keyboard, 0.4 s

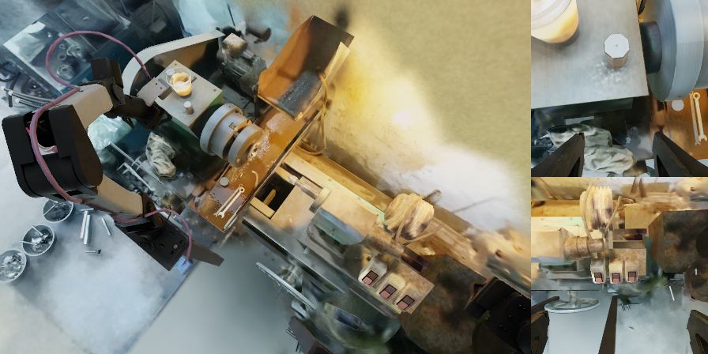R 390 507 -37, 28 88 37, 80 0 -60, 90. L -307 732 472, 36 85 39, 73 -1 -68, 43. Camera 819, 0 94 35, 100 0 0

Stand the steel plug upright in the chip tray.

L> a49 r13 w89 e12 l2 x1
